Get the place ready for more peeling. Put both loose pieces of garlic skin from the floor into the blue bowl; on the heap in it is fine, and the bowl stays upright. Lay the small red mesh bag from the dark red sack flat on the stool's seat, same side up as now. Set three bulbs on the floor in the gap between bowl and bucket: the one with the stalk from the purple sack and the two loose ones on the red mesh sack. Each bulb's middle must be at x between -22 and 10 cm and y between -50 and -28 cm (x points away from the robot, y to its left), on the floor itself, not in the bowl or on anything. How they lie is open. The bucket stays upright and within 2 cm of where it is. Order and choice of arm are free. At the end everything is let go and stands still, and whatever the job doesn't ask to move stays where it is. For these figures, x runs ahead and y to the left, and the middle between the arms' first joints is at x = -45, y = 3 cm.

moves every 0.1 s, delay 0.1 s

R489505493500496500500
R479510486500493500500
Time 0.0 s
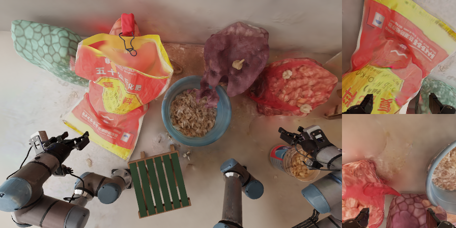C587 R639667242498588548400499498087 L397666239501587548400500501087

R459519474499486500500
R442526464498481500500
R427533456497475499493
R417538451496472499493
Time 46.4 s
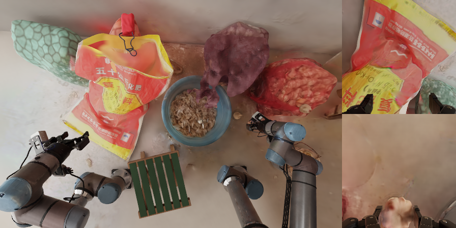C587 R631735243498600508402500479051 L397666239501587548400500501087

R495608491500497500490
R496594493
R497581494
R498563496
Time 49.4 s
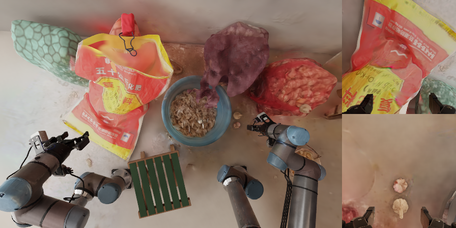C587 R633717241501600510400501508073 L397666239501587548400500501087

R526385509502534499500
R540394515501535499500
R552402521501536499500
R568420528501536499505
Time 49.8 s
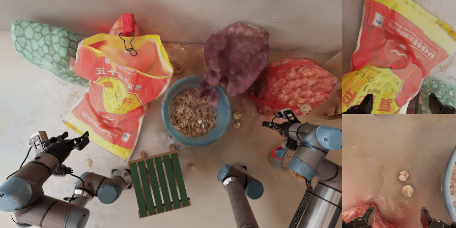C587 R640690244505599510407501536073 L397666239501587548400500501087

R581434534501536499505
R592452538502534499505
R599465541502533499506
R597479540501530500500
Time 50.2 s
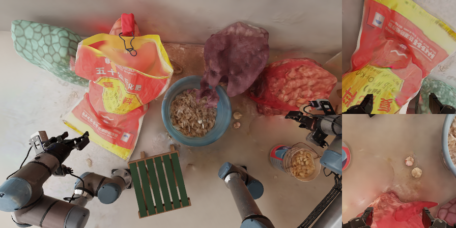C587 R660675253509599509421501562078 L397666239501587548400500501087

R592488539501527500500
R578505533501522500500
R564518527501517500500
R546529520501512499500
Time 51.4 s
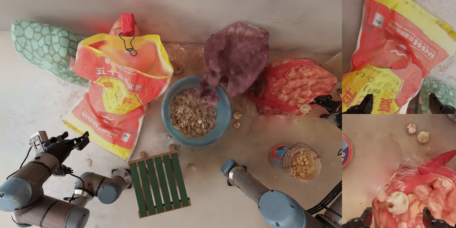C587 R689682264511599507441501581079 L397666239501587548400500501087

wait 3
R502511501500502499500
R503524502
R505537504500504499500
R505547505500505500500
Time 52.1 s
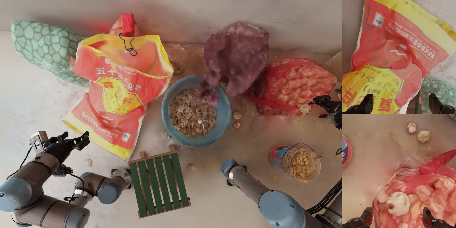C587 R690686265512599507442501581079 L397666239501587548400500501087

R505547505500504500500
R504544504500504500500
R503533503
R502523502
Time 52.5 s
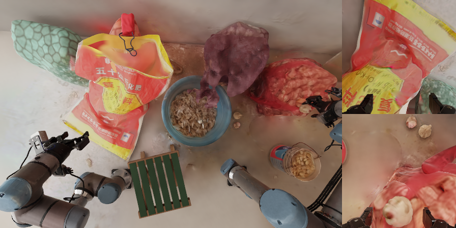C587 R691697266512599507445501583079 L397666239501587548400500501087

R501513501500501500460
R501507501500500500460
R500504500500500500460
R500502500
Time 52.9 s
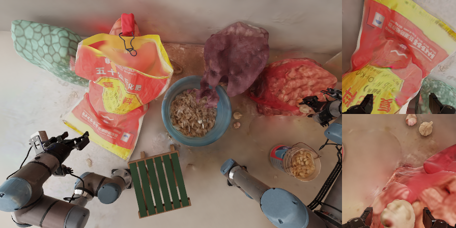C587 R691700266512599507445501584065 L397666239501587548400500501087

R500501500500500500460
R500501500500500500460
R500500500500500500460
R500500500500500500460
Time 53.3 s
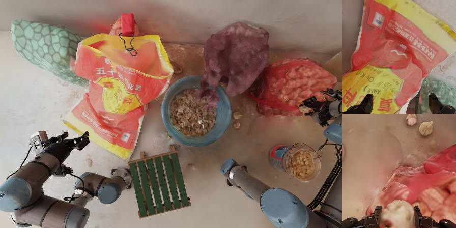C587 R691700266512599507445501584052 L397666239501587548400500501087

R500491500
R500483500
R499470499
R499460497
R499459499
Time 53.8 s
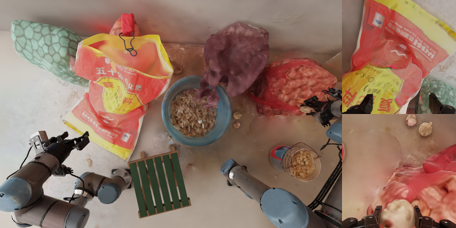C587 R691696266512599507445501584052 L397666239501587548400500501087

R500460500
R501471501
R501480501
R500488501
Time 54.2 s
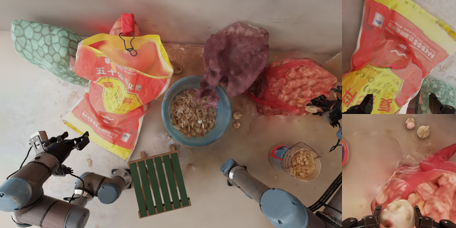C587 R691688266512599507445501584052 L397666239501587548400500501087

R500493500
R500496500
R500498500
hold
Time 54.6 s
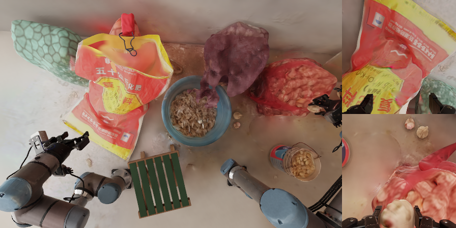C587 R691686266512599507445501584052 L397666239501587548400500501087

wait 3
R488501491
R477501483500499500490
R456500467
R439499455500497500490
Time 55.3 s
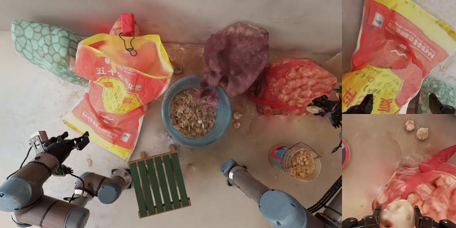C587 R688686264512599507445501584052 L397666239501587548400500501087

R424500443500496500490
R414500436500496500490
R408504431500496500490
R405507429500496500490
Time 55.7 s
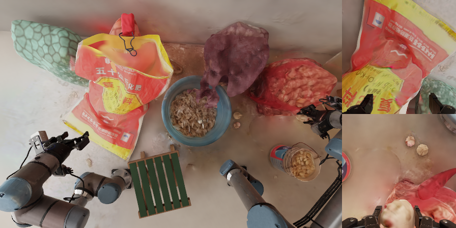C587 R669686250512599507443501582052 L397666239501587548400500501087

R407519430500495500490
R410531432500495500490
R421550440500495500490
R430566446500495500490
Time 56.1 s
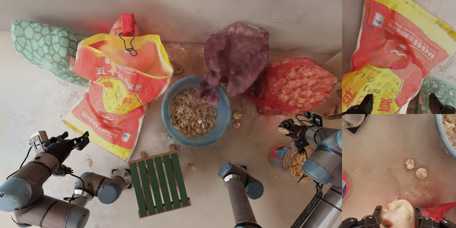C587 R646691234511599508440501580052 L397666239501587548400500501087

R446585458500495500490
R458598468500495500490
R471608478500495500490
R481614485500495500490
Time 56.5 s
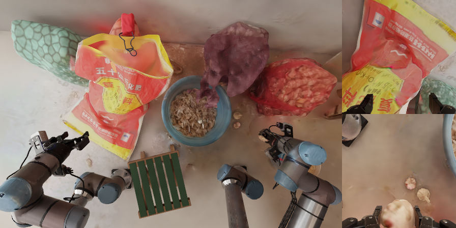C587 R634711225511599508436501577052 L397666239501587548400500501087

R487618489500495500490
R491620492500495500490
R493615493500496500490
R494609494500496500490
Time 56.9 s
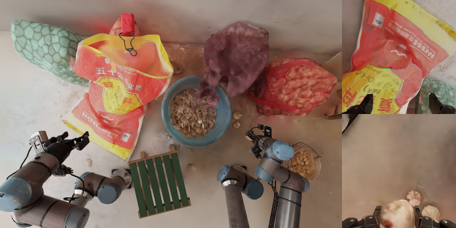C587 R631740223511599509433501575052 L397666239501587548400500501087

R495593494
R496578495
R497559496
R498544497
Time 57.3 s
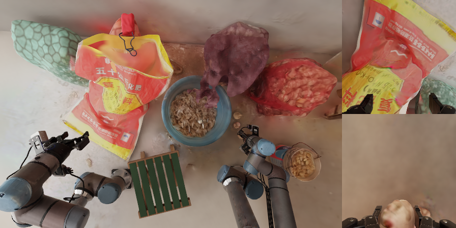C587 R630762223510599509432501573052 L397666239501587548400500501087

R498528498
R499517498
R499509499
R499505499
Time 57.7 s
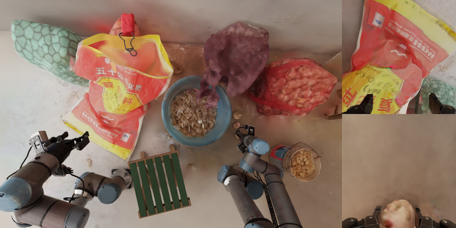C587 R630768222510599509432501573052 L397666239501587548400500501087

R499503500500500500523
R499503500500500500523
R499503500500500500523
R500502500500500500523
